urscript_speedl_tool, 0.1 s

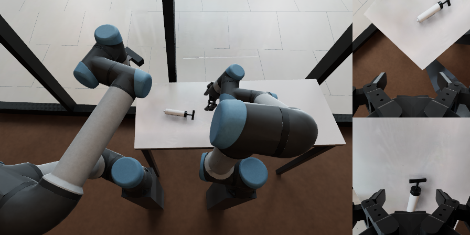R 143 935 597, -33 94 8, -3 8 -100, 85. L -219 704 519, -1 100 3, 74 3 -67, 85. Camera 1086, -2 88 47, 100 2 0

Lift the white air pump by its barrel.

speedl(in_tool([-0.039, 0.043, 0.099, -0.05, -0.17, 0.39]), a=5) # right
rq_move(0) # right
speedl(in_tool([0.000, 0.000, 0.000, 0.00, 0.00, 0.00]), a=5) # left
rq_move(0) # left
